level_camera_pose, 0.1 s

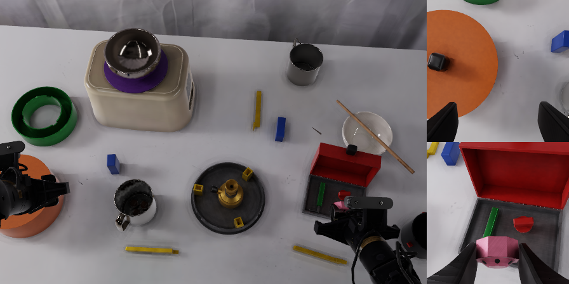R 267 890 272, -10 68 73, 99 15 0, 35. L -337 794 280, -7 92 40, 99 0 17, 67. Camera 981, 0 90 44, 100 0 0
R567723318490568573599515500035 L416699320493592540599500517067

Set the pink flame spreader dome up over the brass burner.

R559719320486571569594532486000 L416699320493592540599500517068
